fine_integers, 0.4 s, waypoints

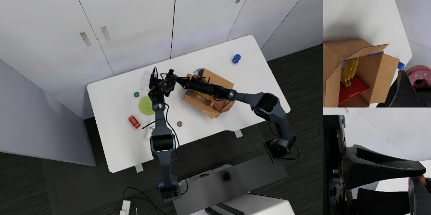R 489 80 292, 67 72 -18, 43 -57 -70, 9. L 494 99 291, 43 -56 -71, 62 -38 68, 33. Camera 48 321 1455, 26 -9 -96, -32 -95 0
48912,7958,29215,-18857,-303,-10868,851,49405,9881,29091,21186,10499,1895,3284

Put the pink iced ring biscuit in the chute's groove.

48895,7889,28957,-18903,-280,-10799,420,49177,9845,29240,21196,10436,1899,4702
